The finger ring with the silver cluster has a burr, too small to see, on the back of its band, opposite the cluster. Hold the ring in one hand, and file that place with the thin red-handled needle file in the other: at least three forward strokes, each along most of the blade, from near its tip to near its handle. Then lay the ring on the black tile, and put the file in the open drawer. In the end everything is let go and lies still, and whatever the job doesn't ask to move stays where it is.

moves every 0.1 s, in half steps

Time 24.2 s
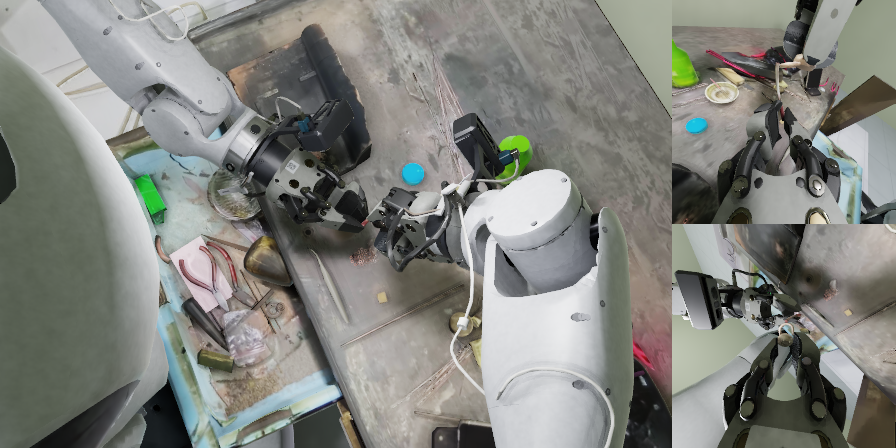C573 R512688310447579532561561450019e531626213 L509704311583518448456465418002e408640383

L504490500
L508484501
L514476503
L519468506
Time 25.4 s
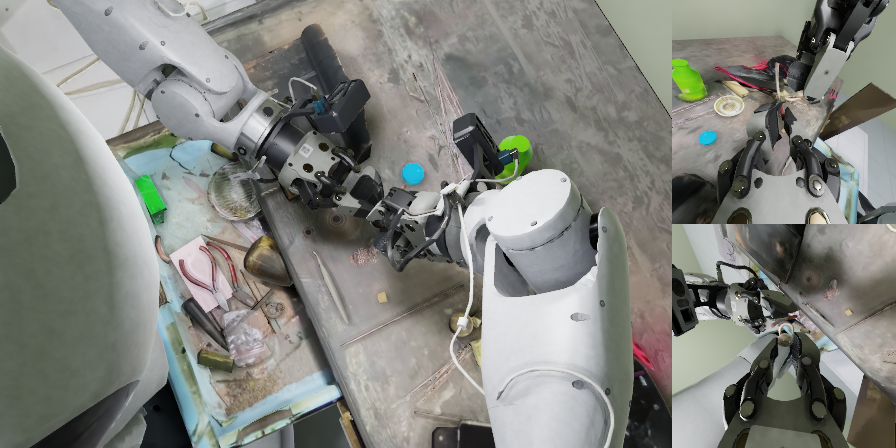C573 R512688310447579532561562450019e531626213 L514696313583517447455465418002e408638385

L480544496
L481542494
L489524495
L493510495
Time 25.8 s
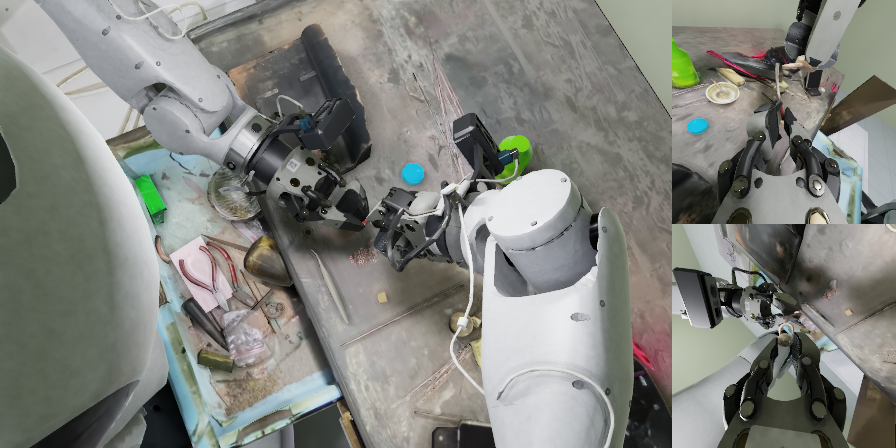C573 R512688310447579532561562450019e531626213 L509704311583518447456465418002e407641382

L500498496
L502496496
L506490500
L510484502
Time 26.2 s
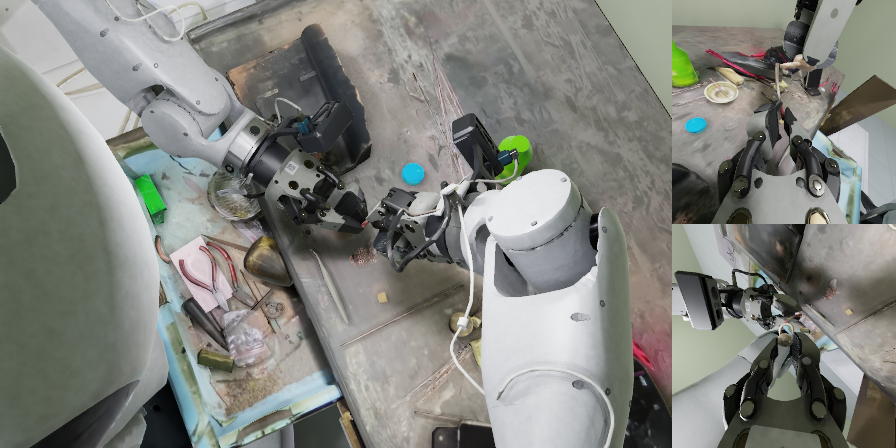C573 R512688309447579532561562450019e531626213 L509704311583519448456465417002e407641383

L515474506
L519466506
L521464506
L520464508
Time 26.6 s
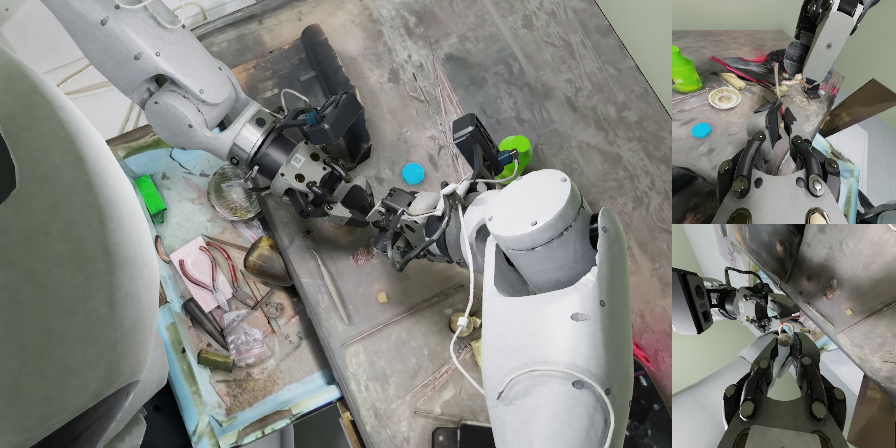C573 R512688310447579532561562450019e531626213 L511699312583519448456465417002e407639384

L519464506
L519466506e495496502
L514482508e494502500
L509494510
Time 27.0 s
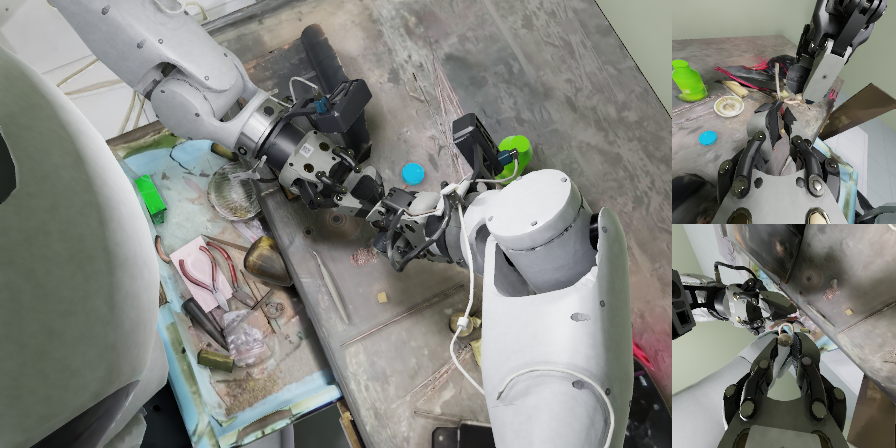C573 R512688310447579532561562450019e531626213 L514695313583518448456465418002e407639384

L495520507
L488534502
L482544497
L481542494
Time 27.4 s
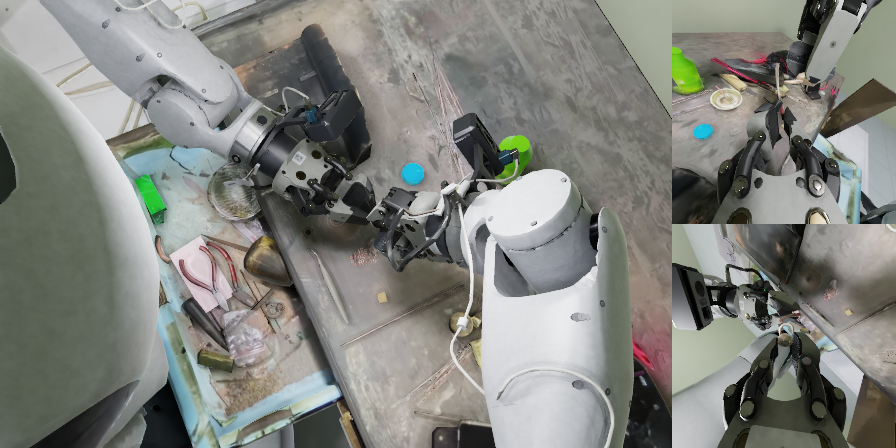C573 R512688310447579532561561450019e531626213 L511701312583518447455465418002e406641383

L487524495
L493510495
L502498496
L502496496
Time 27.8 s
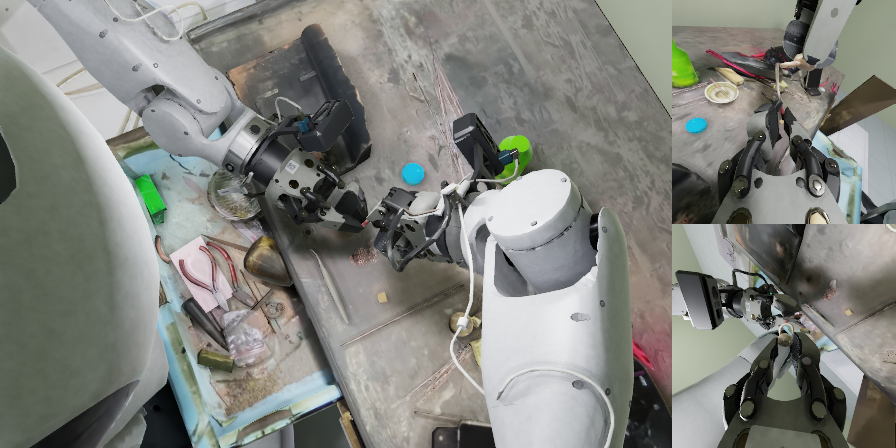C573 R512688310447579532561561450019e531626213 L509704311583518448456465418002e406642382

L504490500
L508484501
L516474504
L519468506
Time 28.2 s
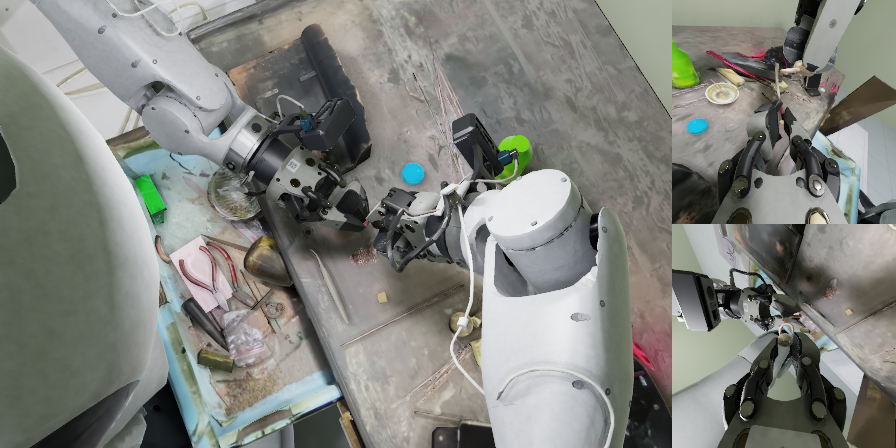C573 R512688310447579532561562450019e531626213 L510702311583519448456464417002e406641383

L521464506
L519464506
L519464506
L519464506
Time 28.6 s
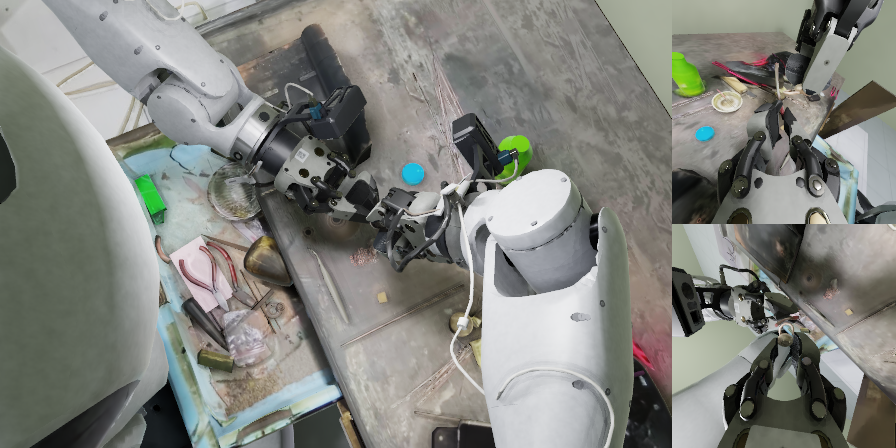C573 R512688310447579532561562450019e531626213 L513697312583519448457465417001e406639384

L514474503
L508484501e494504498
L504490500e493506495
L504492500
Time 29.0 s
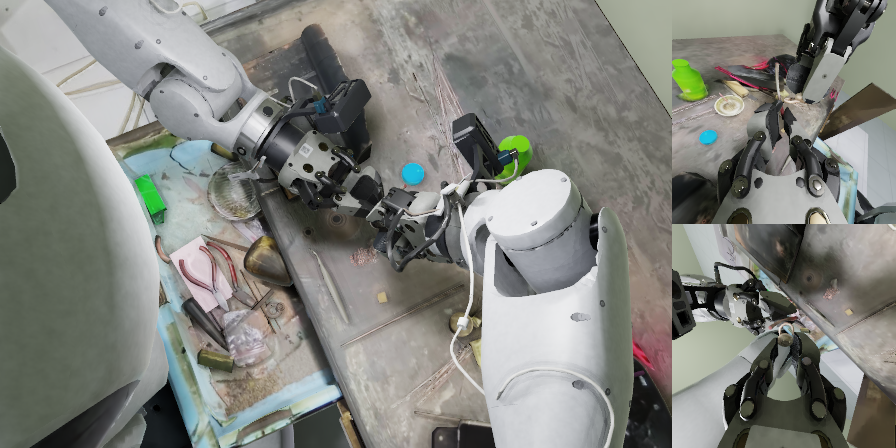C573 R512688310447579532561562450019e531626213 L514695313583519448456465417001e405639384

L504492500
L503492499
L503492499
L503492499
R499496497 L501494507
R499494493 L498494514
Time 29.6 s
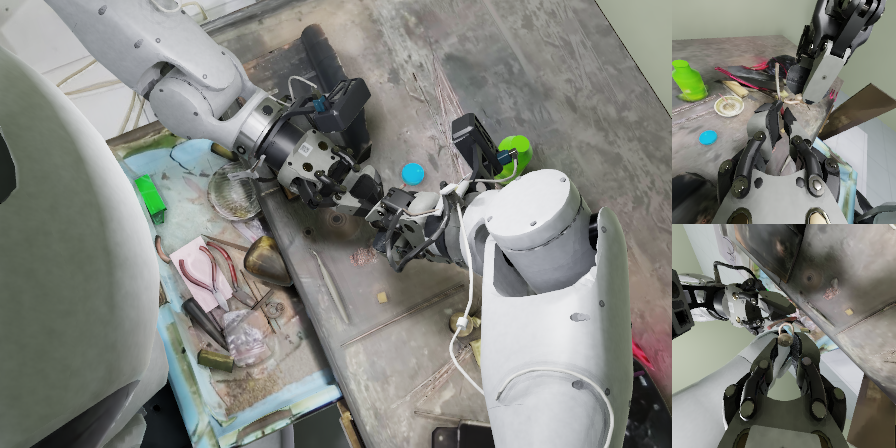C573 R512688310447579532561562450019e531626213 L513695313583518448456465417001e405639384

R497490490 L485500533504502500499
R496488488 L471506551508502501499
R493496497499498497490 L452508554515508506499
R491504507500496496490 L440508542520512510499
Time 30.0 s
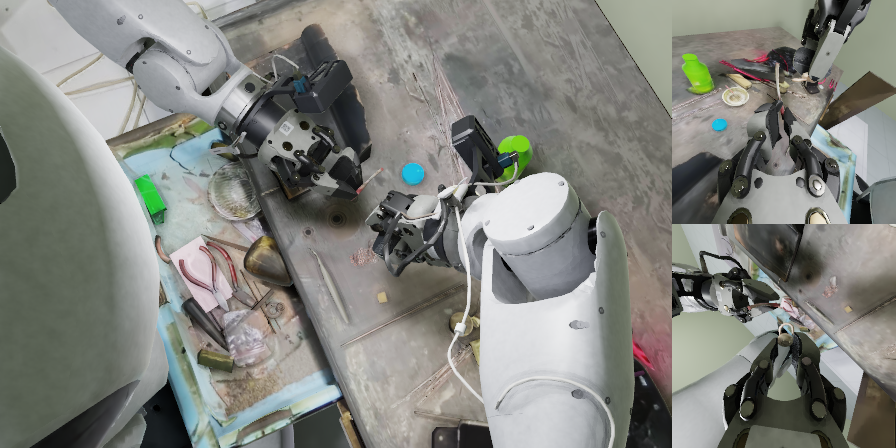C573 R512687309449580532562560450019e532626211 L505696320580524444452469418001e400633388

R488506513500496496490 L448506533519510508499
R484512519501494492490 L447506530519512508499
R481518527501492487490 L438508531521514511499
R477514525499490491490 L448506533520510508499
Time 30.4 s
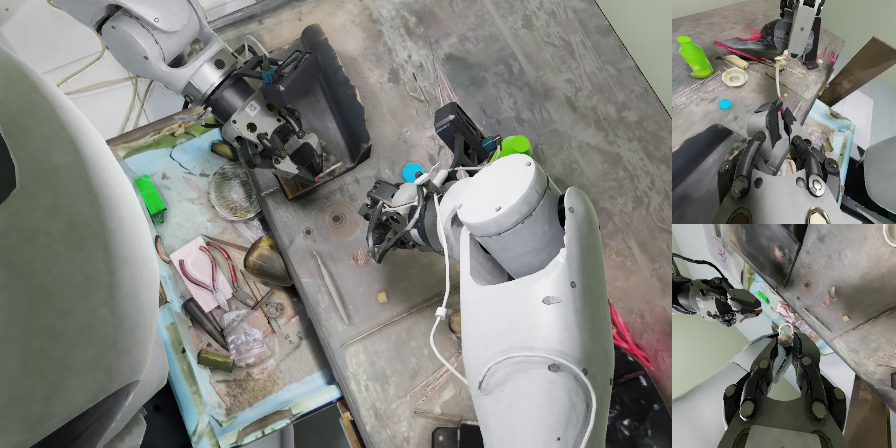C573 R510690313453583531568556453019e532626216 L493697324572536441446476419001e393623392

R475516531500490489490 L447504530519512508499
R478524538502490486490 L440508532522514509499
R476520531501490487490 L450508532520510508499
R476522533499490487490 L449510529520512508499
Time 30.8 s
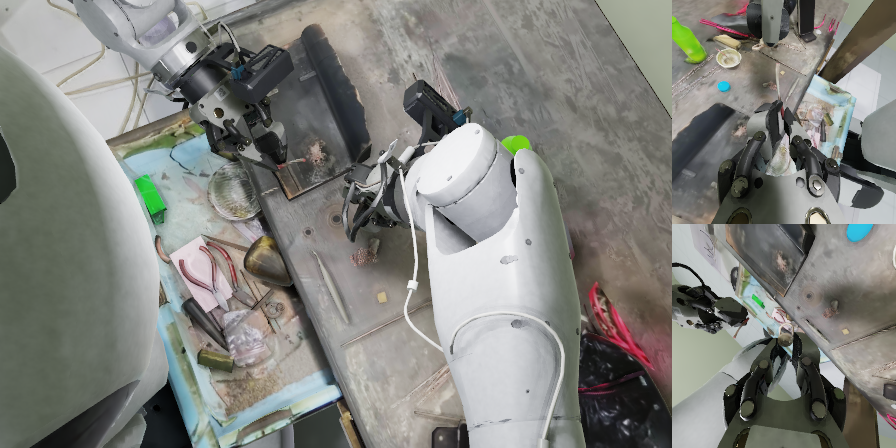C573 R506694320460587529576549458019e532627224 L481699329563549440439484423001e387615394

R474526541500488483490 L442516530524516510499
R475518531501490487490 L458512528517510507499
R474520533501490487490 L459516526518512509499
R474528541501488481490 L447524528525518512499
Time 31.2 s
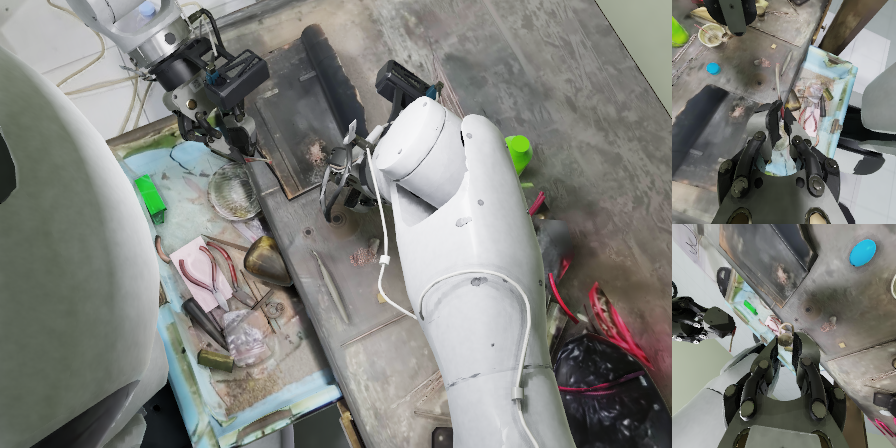C573 R504698326467590528583542463019e531628231 L472702332554559440432489427001e384611394

R475518531500490489490 L467516523517510507499
R475518531500490489490 L469518522517510507499
R477528540500490483490 L455530527524516510499
R464532550500486478490 L449538531528518511499
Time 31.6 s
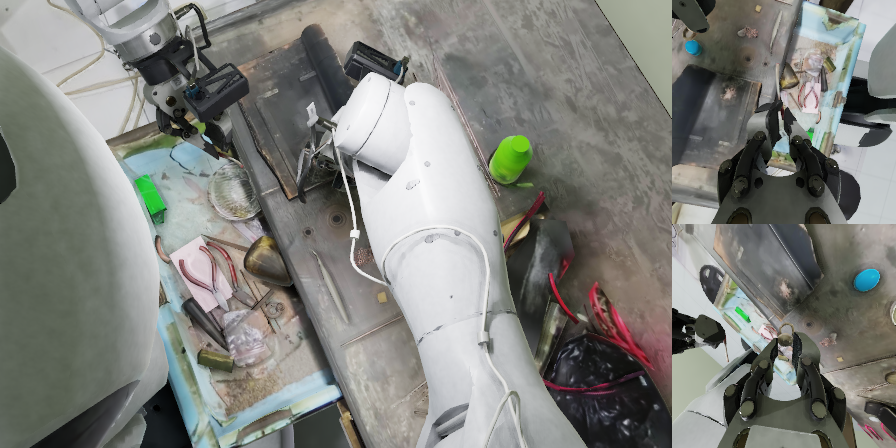C573 R499704335478594527590530470019e527629242 L461708337541573446423495436001e381607394

R462532551500486478490 L452540528528518511499
R464532550500486478490e463514565 L455542527528518511499
R464532550500486478490e459516563 L457542526527520513499
R461534549501486481490 L458544524527520513499
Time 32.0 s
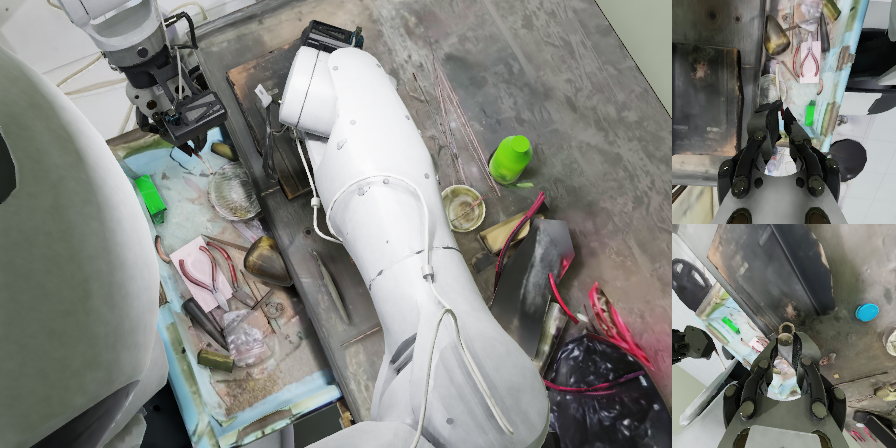C573 R494710346491596526597515479019e520631255 L451717343526586457415500447001e381608394

R463534550501486481490 L460546523528520511499e503522497
R466536547499486480490 L459552520527520513499e504528495
R466536547499486480490 L460556518525518512499
R473526528499492487490 L478538512515510506499
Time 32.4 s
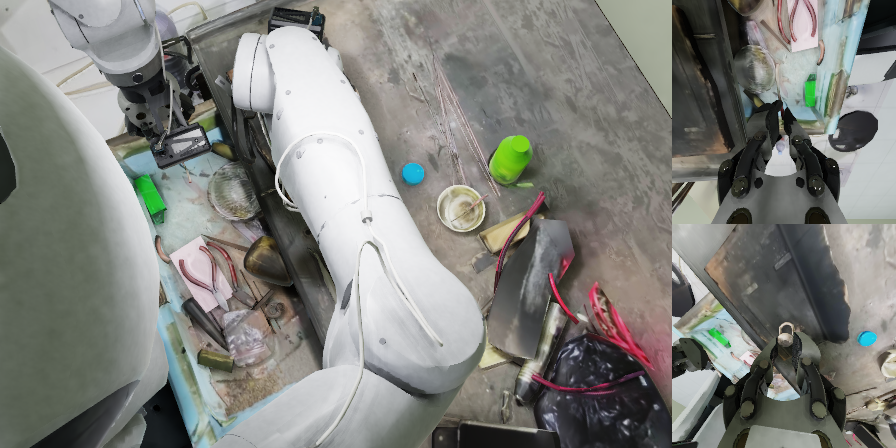C573 R489716355502596527599501487019e511632267 L443726347514595471408501460001e383613393

R481524516499494493490 L479542509511508505499
R488530513500496496490 L478558512515510506499
R488534513500496496490 L474568511514510508499
R489532506 L484570507509504506499
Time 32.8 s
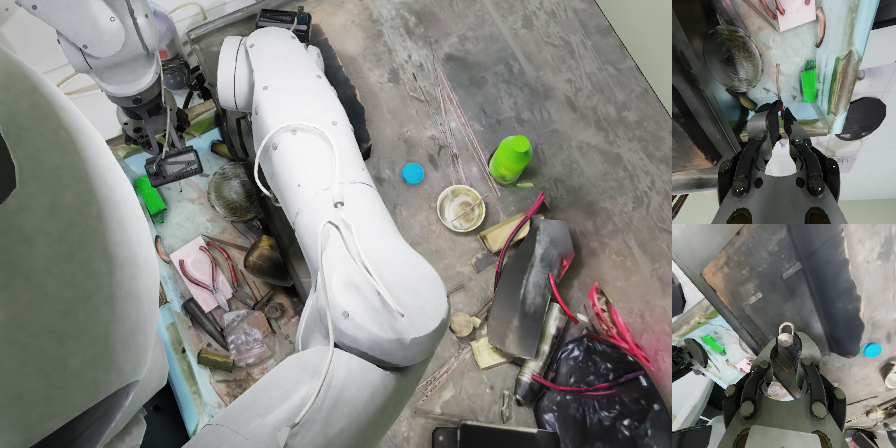C573 R487721358505596528599498490019e506633270 L439736349509597478406501467001e386618392

R492528499 L493568506
R495524496e484522496 L498558504
R495520496e484522496 L498548504
R493514497 L501530503
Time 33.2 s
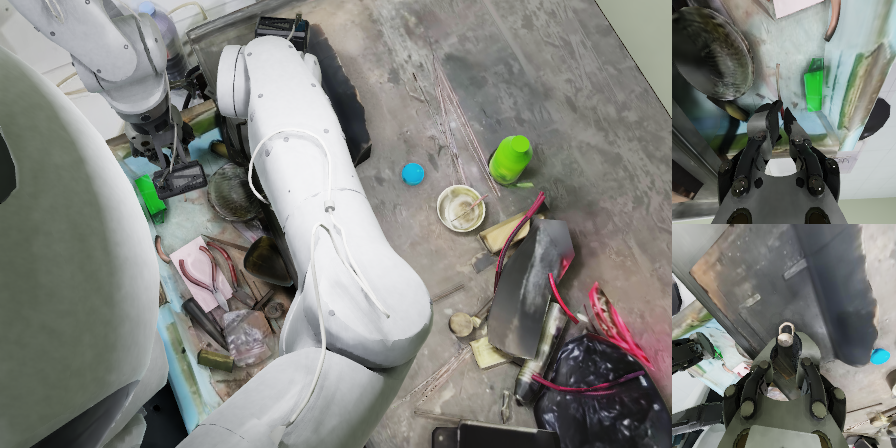C573 R487726359506596528599497490019e503637270 L438748349507598479406500467001e390626390

R495508496 L499524502
R496504498 L503524503
R496504498 L501524503
R496504498 L501520503
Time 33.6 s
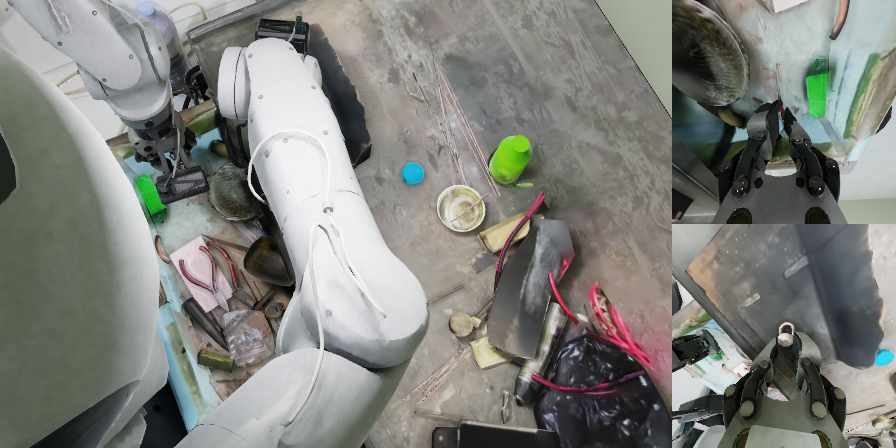C573 R487727358506596527599497490019e503637270 L438752349507598479406500467001e392628389

R497504497 L501518503
R497504497 L501516503
R497504497 L501514503
R499506497 L501514503
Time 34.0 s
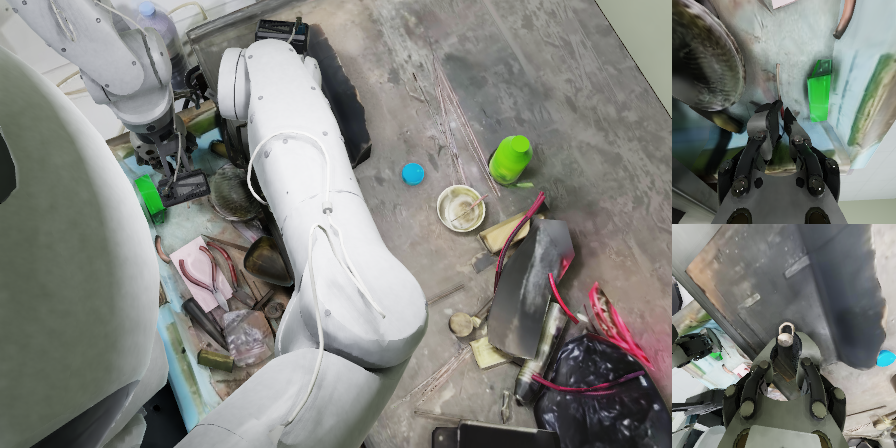C573 R486727358505596528599497490019e502638270 L438755349507598479406500467001e393630389

R499506497 L503512503
R497504497 L503508503
R494502498e494510498 L503504503
R496502498498500499520e494510498 L501502503502500501521
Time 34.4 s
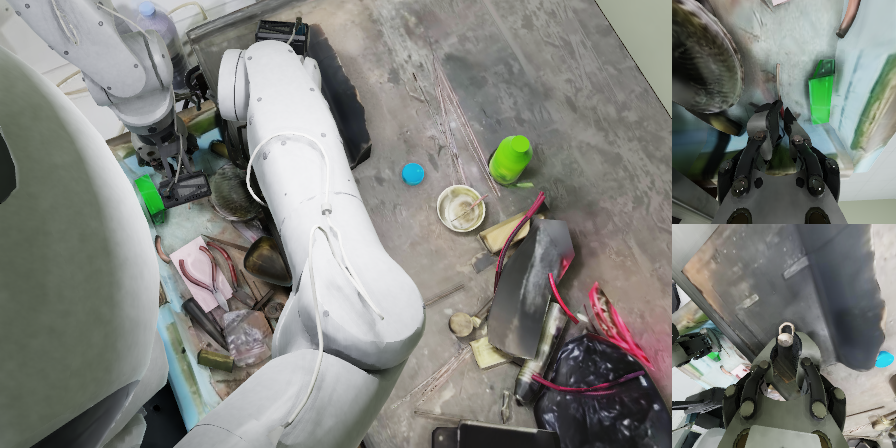C573 R487728359506596528599496490020e502638270 L438756349507598480406500467003e393631388

R494502498499500502520 L501502503501500498521
R497502497499500502517 L501502503501500498516
R497502497 L500502504
R497502497 L500500504
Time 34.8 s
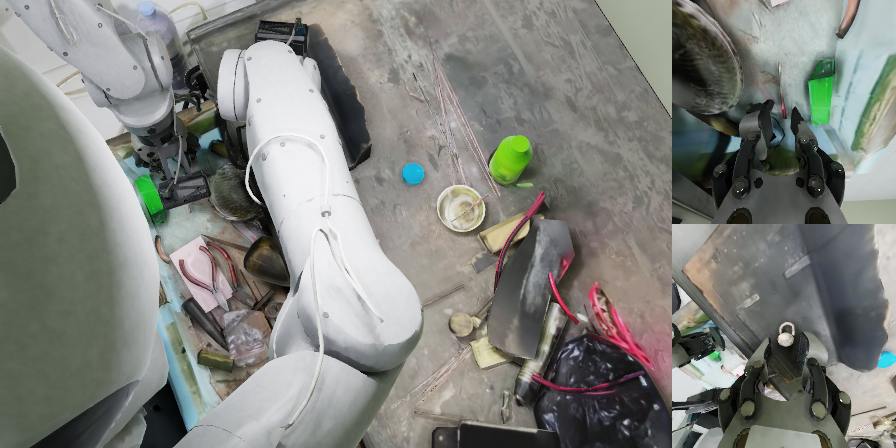C573 R486728359506596528599497490038e502639270 L438756349507598480405501468020e393631388

R497500497 L502500505
R497500497 L502500505
L502502505
L500502504
L502500505
L502500505
L501502507
L501502507
L502500505
L502500505
L500502504
L500502504
L502500505
L502500505
L502502505
L502502505
L502500505
L502500505
L502500505
L500502504
L500502504
L500500504
L502500505
L502500505
L500502504
L500502504
L500500504
R500490500 L503488503
R500478500 L503476503
R503452499501500498505 L501450507500498500507
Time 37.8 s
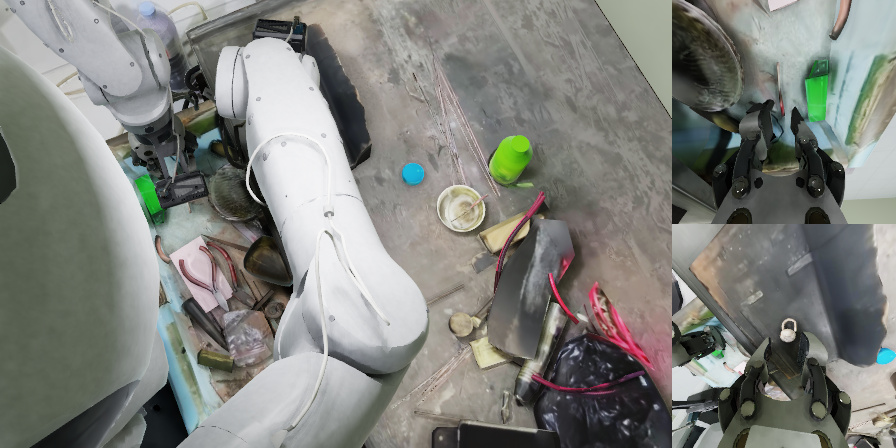C573 R486725358505596527599497490039e503638269 L437752349507598480405500468022e392628389

R503434497501500498505 L503430510500498500507
R501424492502500501515 L505412515501498498519
R502424486502500501513 L504406517501498498515
R505448489501500498513 L503422519501498498523
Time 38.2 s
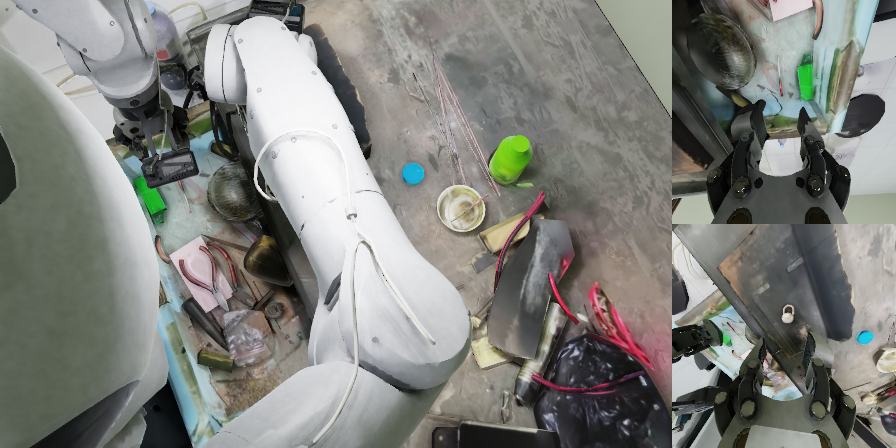C573 R485712355505596527599498490055e510633267 L436736350507598479405499467043e386618392

R503472497501498498507e510500491 L505446515501498498515
R503488497e503506493 L504462512501498498509
R499492497 L505470509
R501492498 L503474510
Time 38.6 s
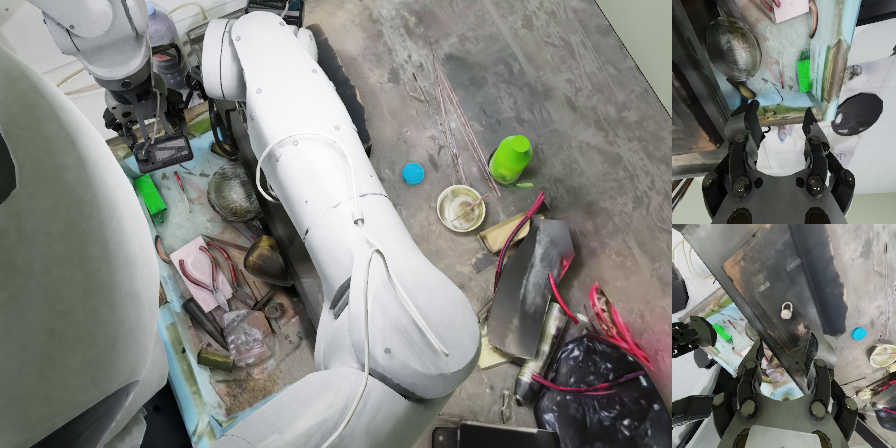C573 R486709355505596527600497491060e511633266 L436729352507598479406500467054e383613393

R500492500 L503482508
R502496501 L503486508502500501506
L504486506502500501506
L506484507
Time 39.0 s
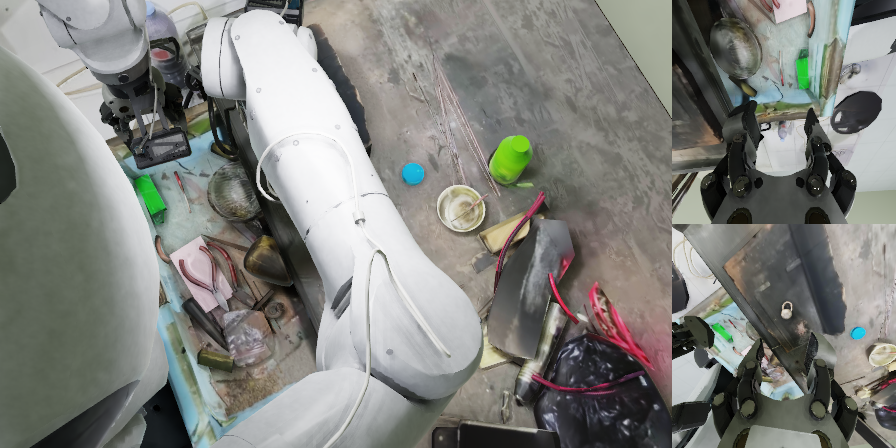C573 R486708355505596527600497491060e511633266 L436726352506598480405500468059e382611393

L503484508
L503486508
L503492508
L504496506
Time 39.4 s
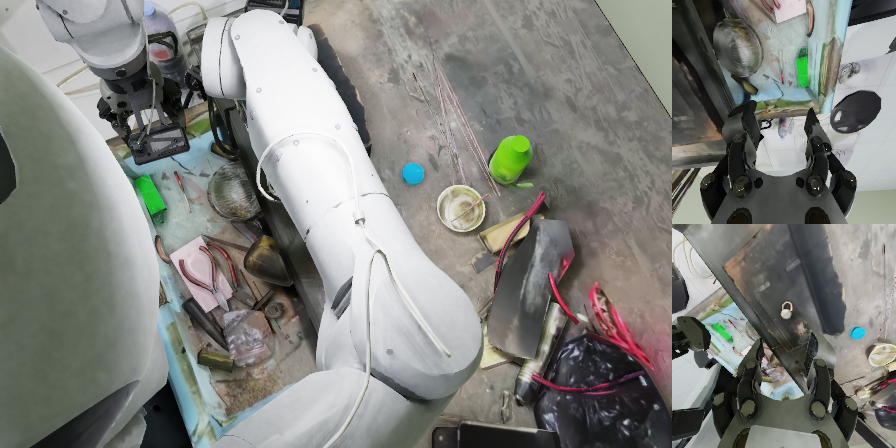C573 R486708355505596527600497491060e511633266 L436724353507598480405500468060e381609393

L502498505
L503498503
L503500503
L505500504
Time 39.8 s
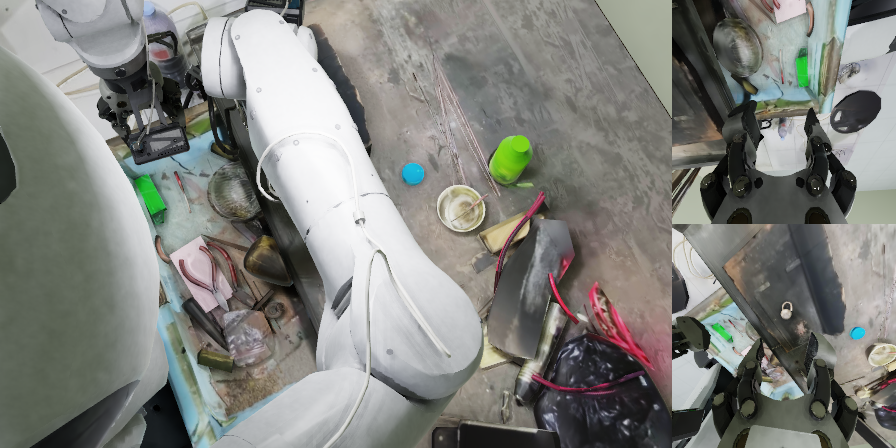C573 R486708355505596527600497491060e511633266 L436723353507598480405500468060e381609393

L504500506
L503500503
L503500503
L505500504
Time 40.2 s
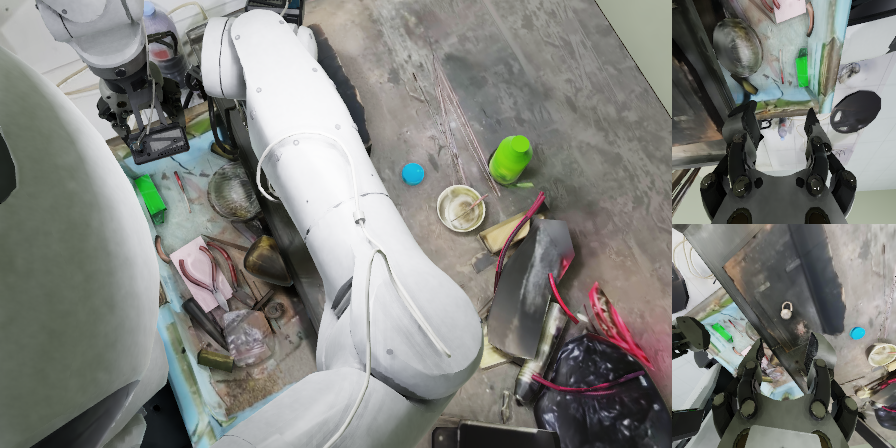C573 R486708355505596527600497491060e511633266 L436723352507598480405500468060e381609393

L505500504
L503500503
L503500503
L503500503
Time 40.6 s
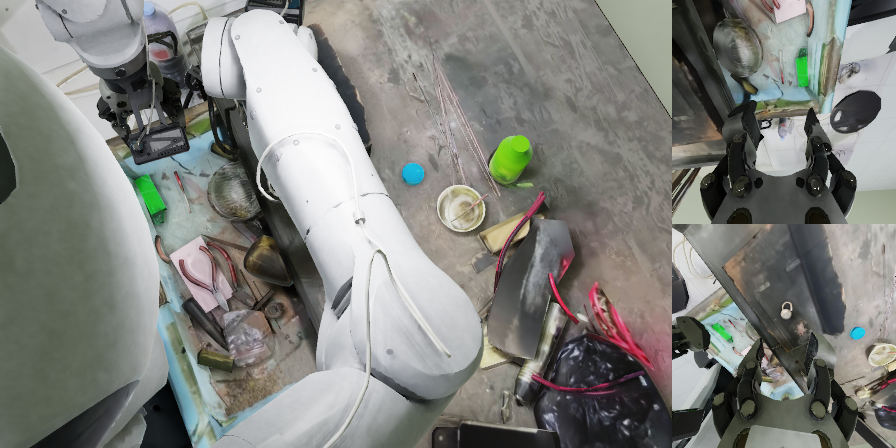C573 R486708355505596527600497491060e511633266 L436723352507598480405500468060e381609393

L505500504
L505500504
L503500503
L503500503
L503500503
L503500503
L503500503
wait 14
done
